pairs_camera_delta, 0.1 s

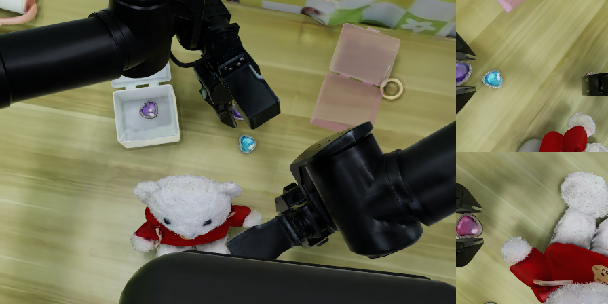R 100 103 833, -11 20 98, -49 -86 12, 30. L 19 -65 864, 21 49 85, -87 49 -7, 30. Camera 920, 0 -15 -99

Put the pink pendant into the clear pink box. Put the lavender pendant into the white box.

R: position x=+18 y=-35 z=+1 rotation rx=+1.6 ry=+0.4 rz=-6.4 grip=-11 | L: position x=-24 y=+0 z=-7 rotation rx=+0.6 ry=+0.1 rz=+2.9 grip=-10
